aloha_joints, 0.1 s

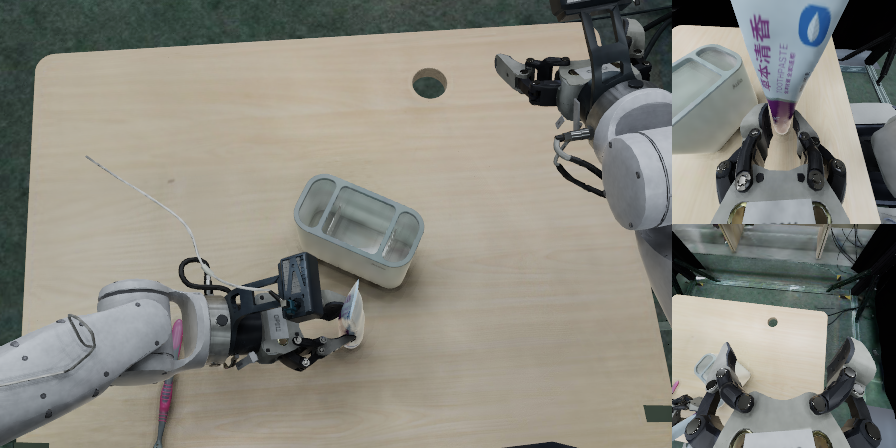R joints -60 -56 75 -113 -58 18 76, 563 -238 297, 82 13 -55, 14 -99 -2, 126. L joints 42 -49 4 -89 48 -25 13, 338 -8 86, 5 -93 -37, -100 -7 4, 28. Camera 118 20 1057, 33 -2 -94, -7 -100 0
[0.732, -0.854, 0.065, -1.561, 0.839, -0.440, 0.230, 0.23, -1.052, -0.983, 1.309, -1.965, -1.011, 0.306, 1.324, 1.00]

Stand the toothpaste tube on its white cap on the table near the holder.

[0.738, -0.861, 0.070, -1.545, 0.850, -0.439, 0.240, 0.00, -1.052, -0.983, 1.309, -1.965, -1.011, 0.306, 1.324, 1.00]
